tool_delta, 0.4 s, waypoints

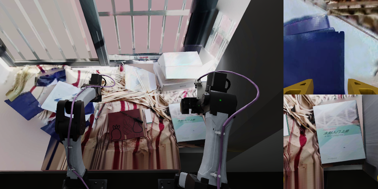R 231 625 365, 2 89 46, 100 -2 -1, 93. L -321 896 589, -41 83 37, 91 38 16, 31. Camera 942, 0 82 57, 100 0 0

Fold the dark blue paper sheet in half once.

R500500500 L504465422482500493532
